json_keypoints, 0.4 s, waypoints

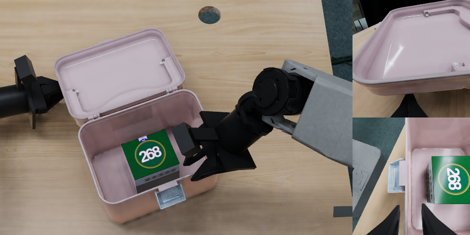R 490 -6 131, -22 58 -78, 94 35 -1, 26. L 694 222 47, 35 -91 -22, -93 -36 -1, 0. Camera 156 27 959, 46 -1 -89, -1 -100 0
{"right": {"points": [517.2, -75.5, 225.0, 469.1, -14.1, 130.9, 511.7, 1.9, 130.6]}, "left": {"points": [652.0, 330.9, 72.8, 684.4, 218.0, 46.6, 703.1, 225.1, 46.8]}}

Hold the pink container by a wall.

{"right": {"points": [513.5, -74.1, 215.2, 477.4, -8.7, 120.8, 496.1, -1.7, 120.7]}, "left": {"points": [651.6, 330.4, 74.3, 685.1, 217.7, 48.5, 703.7, 225.0, 48.6]}}
